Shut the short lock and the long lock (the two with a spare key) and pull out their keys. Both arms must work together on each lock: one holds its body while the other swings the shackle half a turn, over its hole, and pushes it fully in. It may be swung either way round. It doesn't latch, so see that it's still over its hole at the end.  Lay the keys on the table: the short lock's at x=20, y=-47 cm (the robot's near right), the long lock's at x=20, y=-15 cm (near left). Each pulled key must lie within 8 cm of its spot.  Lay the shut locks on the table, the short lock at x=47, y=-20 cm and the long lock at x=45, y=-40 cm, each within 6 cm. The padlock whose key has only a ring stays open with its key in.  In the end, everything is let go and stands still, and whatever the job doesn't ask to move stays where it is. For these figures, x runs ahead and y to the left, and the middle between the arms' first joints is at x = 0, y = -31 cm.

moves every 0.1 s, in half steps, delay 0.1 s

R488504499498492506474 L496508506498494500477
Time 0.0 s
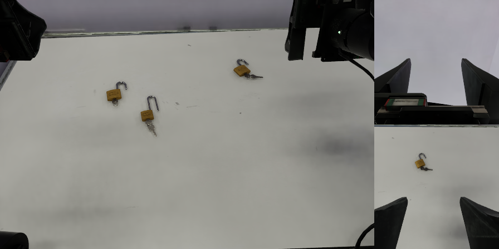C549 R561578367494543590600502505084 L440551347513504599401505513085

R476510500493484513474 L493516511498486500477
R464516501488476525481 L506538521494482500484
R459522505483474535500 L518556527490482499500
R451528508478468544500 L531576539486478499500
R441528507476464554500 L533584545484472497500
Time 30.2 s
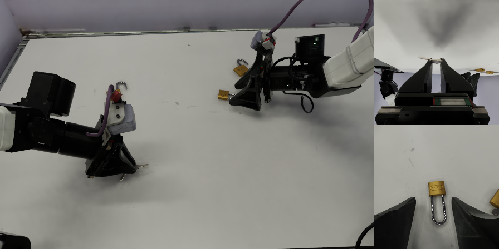C549 R531625386409530528532507595057 L474624330581556515480504598014

R516414495512494505500 L480518502514490499490
R510422499512492505500 L487510511514494499490
R508424503516492505500 L491504515514496499490
R504434504516492505500 L493498517514496499490
R500436506518490505500 L493498515512496501490
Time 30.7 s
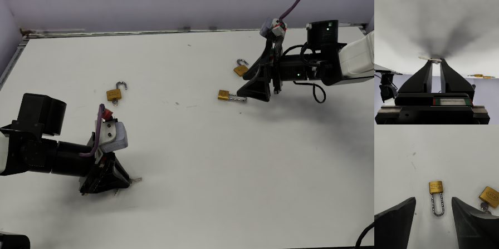C549 R535618385410531530534507594057 L471629326581555517476504597014

R495440508517490507500 L493498515510496503490
R495442508517490507500 L493498513510496505490
R495440510519490508500 L493498513508496505490
R495440510519490508500 L493498513508496505490
R495444510517492507500 L493498513508496503490
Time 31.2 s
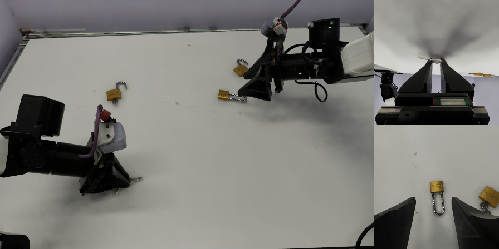C549 R535616384409531529532506594057 L471629326582554518477503597014

R495458508514494505500 L493498511508496503490
R496480504508496503500 L493498511506496502490
L495498508
R500506502 L498498506
R502506504 L500498504
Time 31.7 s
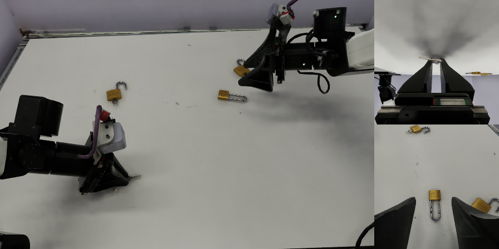C549 R534610385407526528529500596057 L470629327581555521475500597014

R502506502
R502506502
R502506502
R502506502
R502506502
R502506502
R500506502
R500506500 L500498500500500500518
R500506500 L500498500500500500518
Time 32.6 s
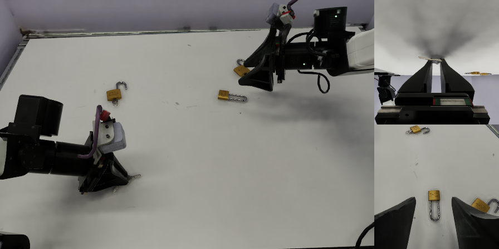C549 R534609386407526528529500596057 L470629328581555521475500597015

R500506500 L500500500500500500517
R500506500 L502500496
R500506500 L502500494
R500506500 L502500494
R500506500 L502500494
R500504500 L503494490494502498500
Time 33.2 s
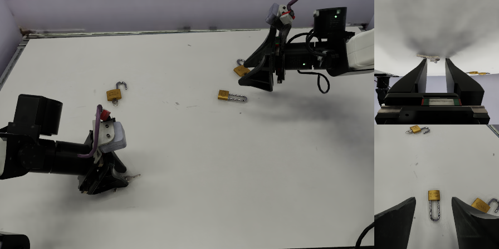C549 R534610386407526528529500596057 L469629329580555523474498597031

L501490486492502499500
L504472494498504498500
L508454505506506496500
L516436531527510494526
L522428550541514493526
